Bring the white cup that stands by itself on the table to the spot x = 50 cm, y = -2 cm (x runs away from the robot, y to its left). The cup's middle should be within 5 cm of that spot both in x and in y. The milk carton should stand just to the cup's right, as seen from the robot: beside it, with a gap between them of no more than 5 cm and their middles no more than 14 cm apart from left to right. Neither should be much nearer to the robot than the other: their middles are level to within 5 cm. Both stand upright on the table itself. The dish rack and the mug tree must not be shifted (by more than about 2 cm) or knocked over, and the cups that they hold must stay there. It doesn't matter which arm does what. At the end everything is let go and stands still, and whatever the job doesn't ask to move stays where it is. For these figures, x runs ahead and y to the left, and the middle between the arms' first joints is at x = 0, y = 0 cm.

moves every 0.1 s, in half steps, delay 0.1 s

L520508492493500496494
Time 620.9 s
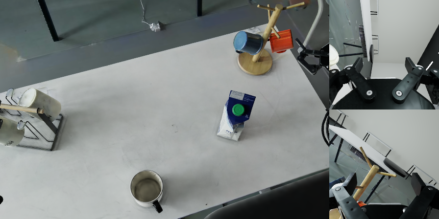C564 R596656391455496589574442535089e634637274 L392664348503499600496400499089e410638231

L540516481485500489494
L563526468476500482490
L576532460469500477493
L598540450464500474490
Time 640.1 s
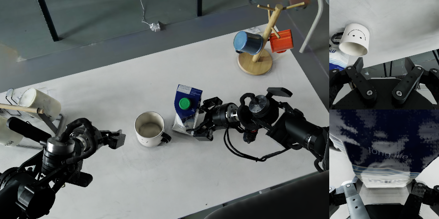C564 R522733354435573520530500595071e593649299 L460703337517580558404500528088e417632251

R500506494
R499502496
R499502496
R501502496
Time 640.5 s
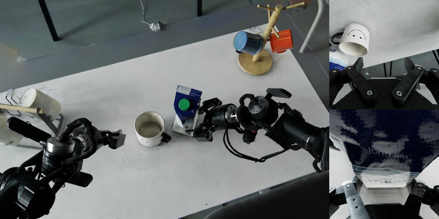C564 R521734354435573520530500595071e592649299 L460703337517580558404500528088e417632251

hold
hold
hold
R500502500500502500519
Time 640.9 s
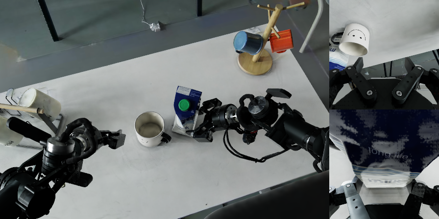C564 R521734353435573520529501596071e592649299 L460703337517580558404500528088e417632251

R500502500500502500519
R500500500500500500516
hold
hold
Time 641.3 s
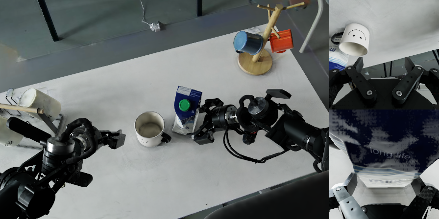C564 R521734353435574520530500595088e593649298 L460703337517580558404500528088e417632251

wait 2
R512484495
R526468492
R546450488
R556436484
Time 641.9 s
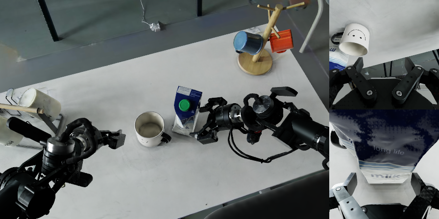C564 R525730352435573520530500596088e600646298 L460703337517580558404500528088e417632251

R558428483
R556428484
R544440487
R535452490
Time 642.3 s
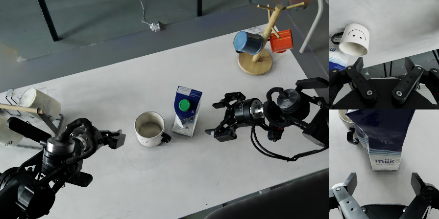C564 R536714349435573520530500595088e615638296 L460703337517580558404500528088e417632251

R517474493
R505492497
R499500496
hold
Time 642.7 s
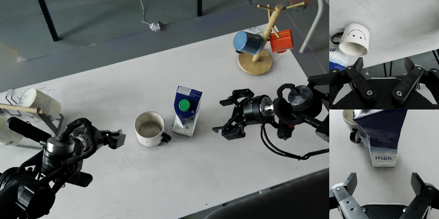C564 R539711348435573520530500595088e619634294 L460703337517580558404500528088e417632251

hold
hold
hold
hold
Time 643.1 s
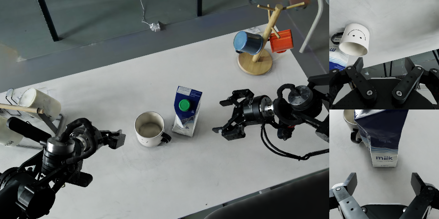C564 R539711348435573520530500595088e619634294 L460703337517580558404500528088e417632251

hold
hold
hold
hold
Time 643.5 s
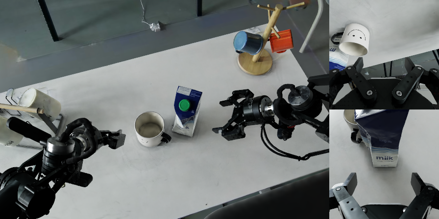C564 R539711348435573520530500595088e619634294 L460703337517580558404500528088e417632251

hold
hold
hold
hold
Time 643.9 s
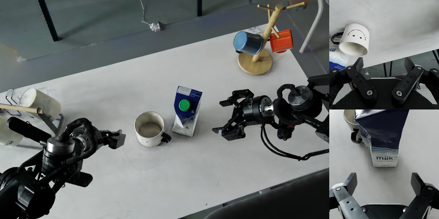C564 R539711348435573520530500595088e619634294 L460703337517580558404500528088e417632251

done
